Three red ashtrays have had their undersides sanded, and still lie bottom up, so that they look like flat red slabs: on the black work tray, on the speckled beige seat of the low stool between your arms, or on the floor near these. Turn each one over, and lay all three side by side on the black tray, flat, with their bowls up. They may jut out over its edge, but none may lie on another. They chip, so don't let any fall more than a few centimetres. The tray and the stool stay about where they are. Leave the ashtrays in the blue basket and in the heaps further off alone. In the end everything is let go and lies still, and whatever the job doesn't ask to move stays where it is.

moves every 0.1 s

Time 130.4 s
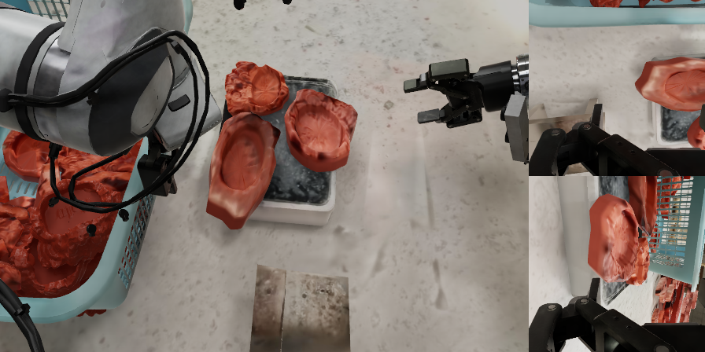C563 R559686381412547510453412506088e586587281 L471656335500600500520500598088e430571223

hold
hold
hold
hold
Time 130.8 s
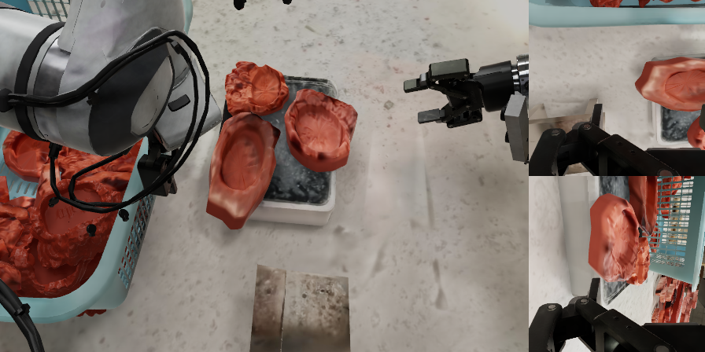C563 R559686381412547510453412506088e586587281 L471656335500600500520500598088e430571223

done
